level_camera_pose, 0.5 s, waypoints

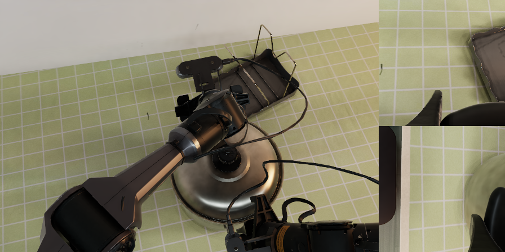R 99 673 111, -36 91 20, -20 -29 94, 21. L 41 688 399, -4 81 58, 98 -7 17, 79. Camera 821, 0 90 44, 100 0 0
R525668278464591520480471594021 L510672350496581558598493517079

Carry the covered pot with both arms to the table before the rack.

R524670278462590522482470594036 L510673350495579561599495515100
